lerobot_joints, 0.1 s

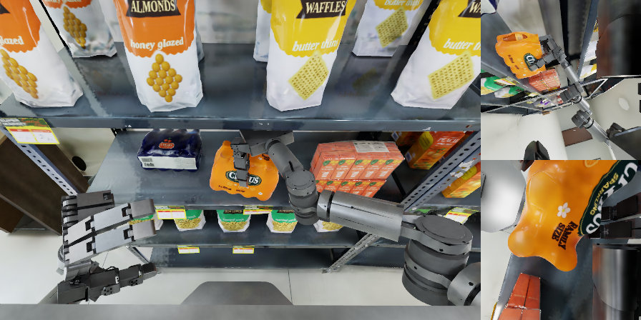R joints 150 -107 -7 36 -20 -42 -86, 524 -49 132, -13 -10 -99, -88 47 7, 68, tips -99 20 162, -139 -107 146, -107 -118 151, -51 -79 41, -35 -101 41. L joints -87 -86 -92 52 -142 -129 -42, 208 183 243, 32 -85 -42, 53 -20 82, 161, tips -105 7 160, -200 183 119, -177 207 119, -46 83 41, -29 104 41. Torso joints 13. Base. Head 0 50. Camera 37 -2 706, 65 -1 -76, 0 -100 1
{"right_j1.pos": 150.3, "right_j2.pos": -107.3, "right_j3.pos": -7.1, "right_j4.pos": 35.7, "right_j5.pos": -20.0, "right_j6.pos": -41.8, "right_j7.pos": -86.2, "right_grip.pos": 42, "right_thumb_x.pos": -98.5, "right_thumb_y.pos": 20.0, "right_thumb_z.pos": 162.4, "right_index_x.pos": -138.7, "right_index_y.pos": -106.5, "right_index_z.pos": 145.6, "right_middle_x.pos": -106.9, "right_middle_y.pos": -117.9, "right_middle_z.pos": 150.6, "right_ring_x.pos": -50.9, "right_ring_y.pos": -79.5, "right_ring_z.pos": 41.4, "right_little_x.pos": -34.6, "right_little_y.pos": -101.0, "right_little_z.pos": 41.2, "left_j1.pos": -86.9, "left_j2.pos": -86.5, "left_j3.pos": -91.9, "left_j4.pos": 52.1, "left_j5.pos": -141.6, "left_j6.pos": -128.9, "left_j7.pos": -41.8, "left_grip.pos": 96, "left_thumb_x.pos": -105.5, "left_thumb_y.pos": 7.4, "left_thumb_z.pos": 160.0, "left_index_x.pos": -199.5, "left_index_y.pos": 182.5, "left_index_z.pos": 119.0, "left_middle_x.pos": -176.9, "left_middle_y.pos": 206.7, "left_middle_z.pos": 119.3, "left_ring_x.pos": -46.5, "left_ring_y.pos": 83.4, "left_ring_z.pos": 40.9, "left_little_x.pos": -28.8, "left_little_y.pos": 103.8, "left_little_z.pos": 41.0, "t1.pos": 13.4, "forward.pos": 0.0, "left.pos": 0.0, "turn_left.pos": 0.0, "pan.pos": 0.0, "tilt.pos": 50.0}

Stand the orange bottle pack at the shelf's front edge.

{"right_j1.pos": 150.3, "right_j2.pos": -108.3, "right_j3.pos": -8.0, "right_j4.pos": 33.5, "right_j5.pos": -20.2, "right_j6.pos": -40.7, "right_j7.pos": -84.9, "right_grip.pos": 23, "right_thumb_x.pos": -97.8, "right_thumb_y.pos": 19.2, "right_thumb_z.pos": 162.5, "right_index_x.pos": -139.0, "right_index_y.pos": -106.7, "right_index_z.pos": 145.1, "right_middle_x.pos": -107.6, "right_middle_y.pos": -118.6, "right_middle_z.pos": 150.7, "right_ring_x.pos": -51.0, "right_ring_y.pos": -79.7, "right_ring_z.pos": 42.1, "right_little_x.pos": -34.7, "right_little_y.pos": -101.1, "right_little_z.pos": 41.5, "left_j1.pos": -86.9, "left_j2.pos": -86.5, "left_j3.pos": -91.9, "left_j4.pos": 52.1, "left_j5.pos": -141.6, "left_j6.pos": -128.9, "left_j7.pos": -41.8, "left_grip.pos": 96, "left_thumb_x.pos": -105.4, "left_thumb_y.pos": 7.6, "left_thumb_z.pos": 160.0, "left_index_x.pos": -199.3, "left_index_y.pos": 182.3, "left_index_z.pos": 119.3, "left_middle_x.pos": -176.6, "left_middle_y.pos": 206.5, "left_middle_z.pos": 119.5, "left_ring_x.pos": -46.6, "left_ring_y.pos": 83.5, "left_ring_z.pos": 40.4, "left_little_x.pos": -29.0, "left_little_y.pos": 104.0, "left_little_z.pos": 40.2, "t1.pos": 13.4, "forward.pos": 0.1, "left.pos": -0.2, "turn_left.pos": 0.0, "pan.pos": -0.1, "tilt.pos": 50.0}
